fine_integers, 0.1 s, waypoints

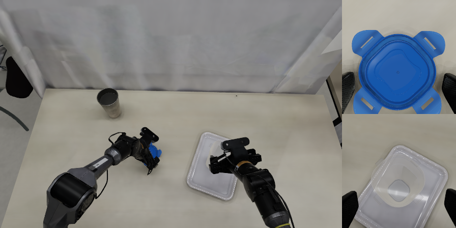R 324 -230 213, 59 13 -80, 22 -98 0, 99. L 388 65 23, 18 -18 -97, -67 -74 1, 99. Camera 64 -37 992, 47 0 -88, 1 -100 1
32412,-23010,21271,-29038,-3188,-9669,9880,38790,6546,2295,28157,-10910,3560,9886

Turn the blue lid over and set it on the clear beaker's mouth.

32410,-23029,21272,-29019,-3239,-9645,9918,39253,6245,1400,28198,-10807,3855,9892
